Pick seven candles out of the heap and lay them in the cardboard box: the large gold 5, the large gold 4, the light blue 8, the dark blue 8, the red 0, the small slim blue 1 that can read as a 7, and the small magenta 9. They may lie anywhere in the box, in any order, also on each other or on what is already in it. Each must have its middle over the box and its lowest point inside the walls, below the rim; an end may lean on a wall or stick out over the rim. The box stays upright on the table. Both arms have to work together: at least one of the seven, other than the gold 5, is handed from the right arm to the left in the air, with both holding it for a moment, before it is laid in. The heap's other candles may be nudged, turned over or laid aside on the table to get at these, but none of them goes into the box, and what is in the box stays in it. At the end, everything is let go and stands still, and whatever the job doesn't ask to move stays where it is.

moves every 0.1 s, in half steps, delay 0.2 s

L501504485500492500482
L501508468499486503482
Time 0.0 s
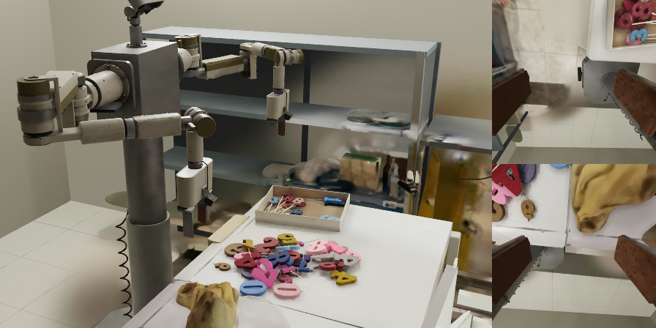C520 R462670603498600501469501405084 L524665792499600499463499407084

R503498501 L500516434498472505495
L502524408496456506500
L500530386494450508500
L502532372494442508500
L499534365494440508500
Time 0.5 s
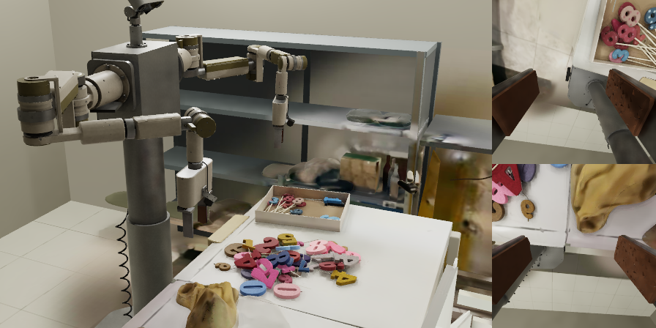C520 R462670603498600501469501405084 L525669776496600497492496400068

L499534365495440510500
L500534367495440510500
L500534367494440508500
L498534367494440508500
L497534365495440510500
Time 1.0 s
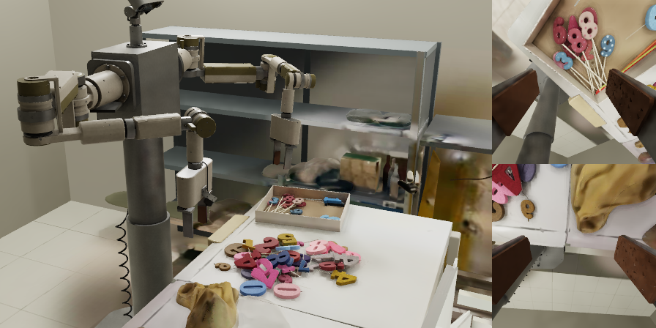C520 R462670603498600501469501405084 L527679738492599487558493419067

L497534365495440510500
L497534365494440508500
L498534367494440508500
L497534365494438508500
L497536372494442508500
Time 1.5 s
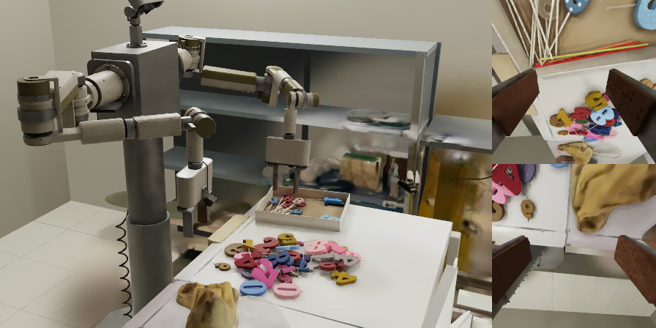C520 R462670603498600501469501405084 L528688703495597478595498468067

L495538377494448508500
L494540405496462508500
L492540429498474505500
L494530458499486503500
L493520481
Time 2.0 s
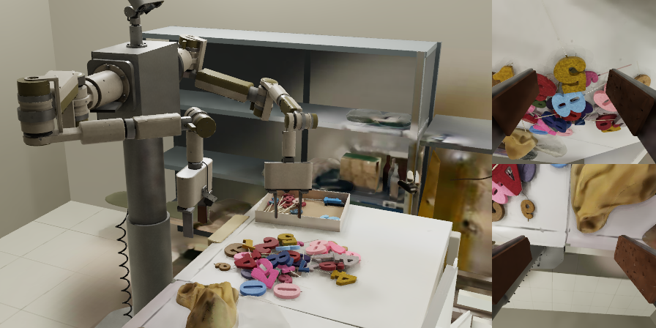C520 R462670603498600501469501405084 L529697677499596473599504511067

L497510491
L496502495
L496500495
L496500495
L497498497
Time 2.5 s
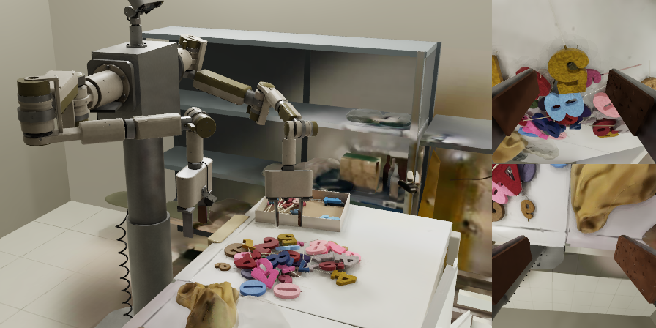C520 R462670603498600501469501405084 L529701673500596473599504515067

L499500496
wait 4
L498510501
L494518500
L493532498
L492544496503500501500
L494536496
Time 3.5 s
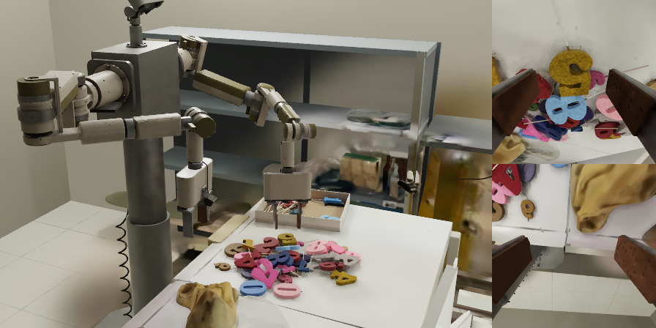C520 R462670603498600501469501405084 L528704673500596473599504514067

L495526493
L498518494
L499510496
L499504498
hold
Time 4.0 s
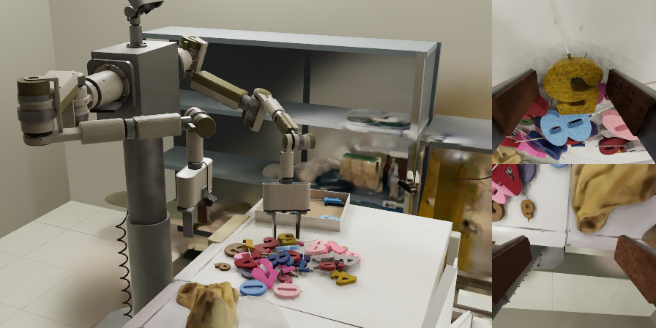C520 R462670603498600501469501405084 L527712671499596474599505515067

hold
hold
L500500500500500500477
L500500500500500500477
L498500501500500500492
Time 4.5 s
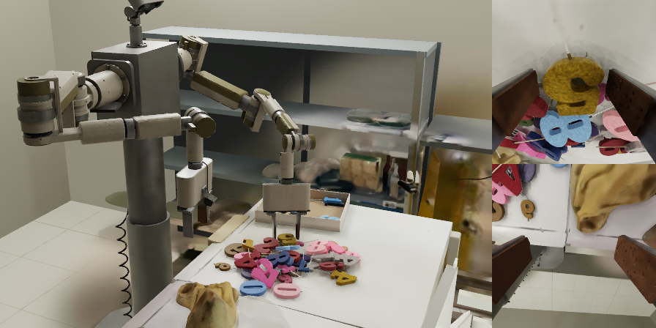C520 R462670603498600501469501405084 L527712671499596474599505515060

L500500500500500500492
L500500500500500500492
hold
L500498500
L501484504
L503470508
L505454513
L507444519
L508456516
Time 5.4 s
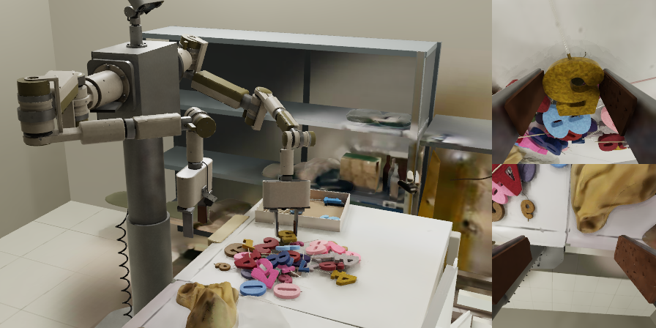C520 R462670603498600501469501405084 L527707673499597474599505514052

L507468513
L505484507
L503496501
hold
hold
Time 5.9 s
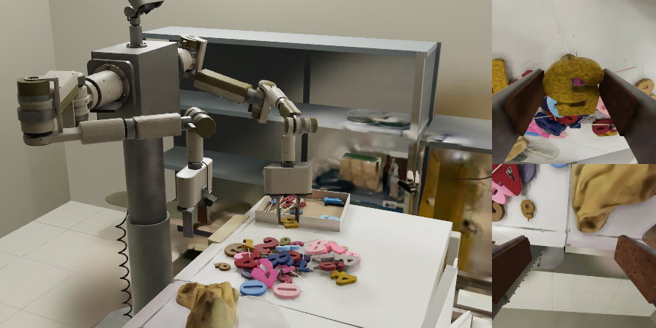C520 R462670603498600501469501405084 L529699676500597474599504515052

L507500513500492500490
L512500523500482500490
L528500550502460499490
L540500571503444501490
L551498590502432499490
L557498603504422499490
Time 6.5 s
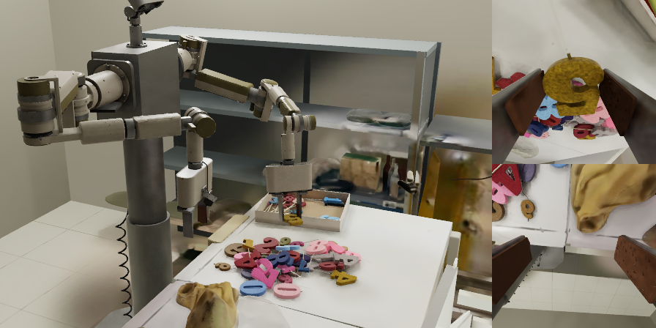C520 R462670603498600501469501405084 L533700685506597476590505543052

L558500605504422501490
L557500603504420501490
L555498603504420499490
L555498603504422499490
L548512589504434501490
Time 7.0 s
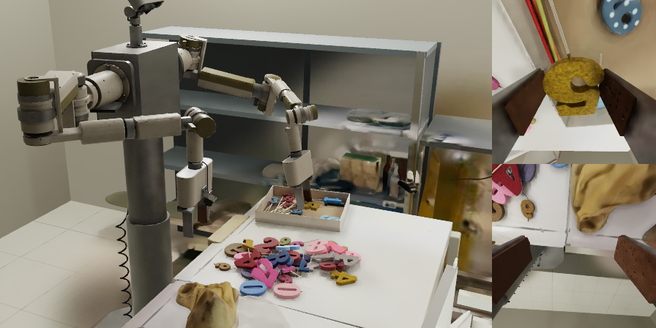C520 R462670603498600501469501405084 L547699711519598489540502592052

L540522571502446499490
L529532545502466499490
L517544526503482501490
L508540512500490500490
L503532503
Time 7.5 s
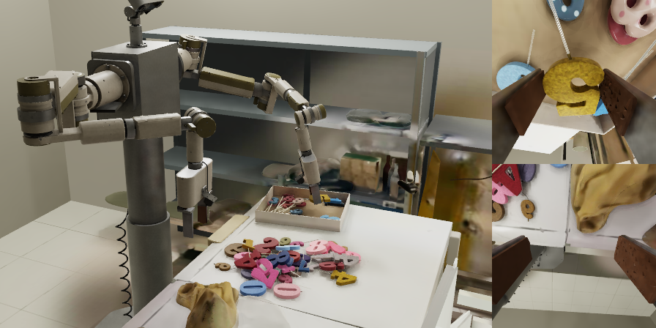C520 R462670603498600501469501405084 L557704730522597502491500600052

L501520502
L500510500
hold
hold
hold
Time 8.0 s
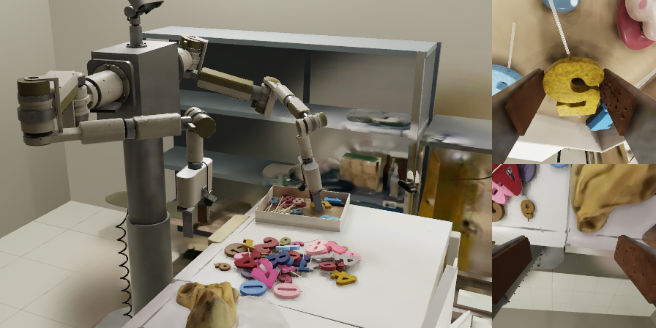C520 R462670603498600501469501405084 L558710731522597503488500599052

hold
L500500500500500500531
L500500500500500500531
L500500500500500500513
hold
hold
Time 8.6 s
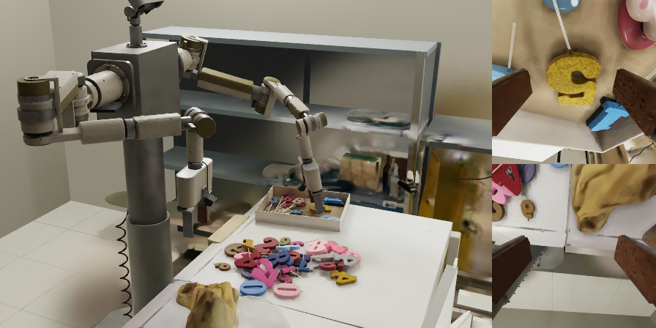C520 R462670603498600501469501405084 L558710731522597503488500599082

hold
L500490500
L498480501
L495464493500504500500
L492450484500508500500
L481454458497522499500
L473460435495532498500
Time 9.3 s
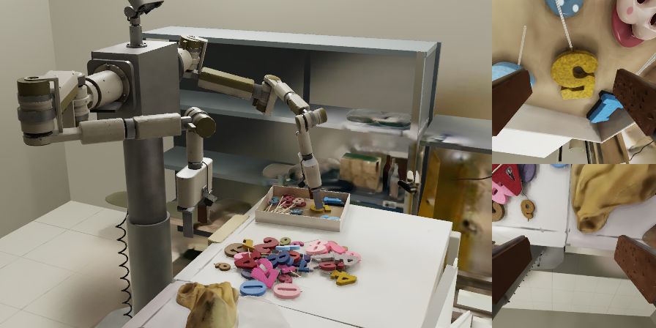C520 R462670603498600501469501405084 L557704730522597503490499600082

L463474411492542496500
L457486394490554495500
L452490388492556494500
L452492388492554496500
L447492385490556497500
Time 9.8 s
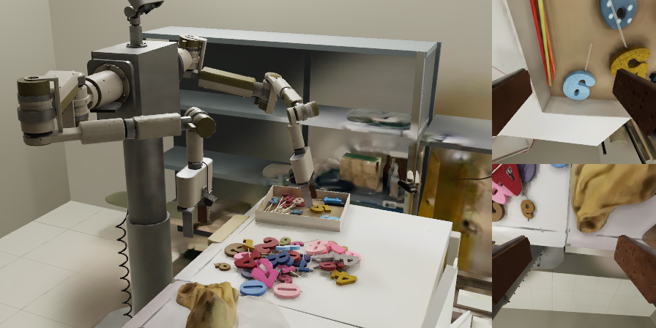C520 R462670603498600501469501405084 L548696705524596485535506594082

L450492388492556496500
L450494388492556496500
L449492386490554497500
L454498393492550496500
L459506400492546496500
